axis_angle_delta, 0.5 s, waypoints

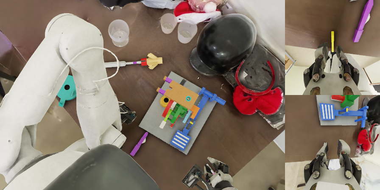R 342 -187 88, 33 56 -76, 88 12 47, 30. L 164 110 49, 0 1 -100, 9 -100 -1, 23. Camera 203 -3 1264, 13 12 -98, 69 -72 0

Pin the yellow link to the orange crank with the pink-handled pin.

right position: -0.9 -7.4 -3.8; rotation: -0.42 0.74 -0.53 35.1; gripper: 3.0
left position: 0.0 -0.1 -0.1; gripper: 2.4
